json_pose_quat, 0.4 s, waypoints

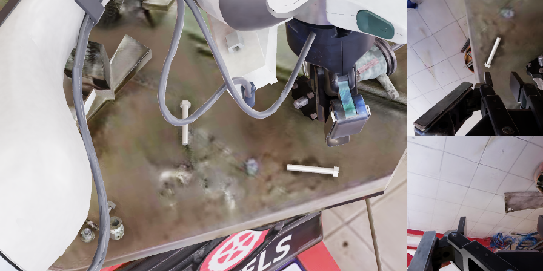R 351 -437 -99, 49 1 -87, 0 100 1, 88. L 549 240 68, 2 -14 -99, 73 67 -8, 29. Camera 13 55 810, 50 31 -81, 53 -85 1
{"right": {"position": [0.351, -0.437, -0.099], "rotation": [0.254, -0.001, 0.967, 0.004], "gripper": 0.088}, "left": {"position": [0.549, 0.240, 0.068], "rotation": [0.037, 0.399, 0.914, -0.058], "gripper": 0.029}}

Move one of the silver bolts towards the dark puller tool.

{"left": {"position": [0.533, 0.246, 0.049], "rotation": [0.018, 0.478, 0.878, -0.019]}}
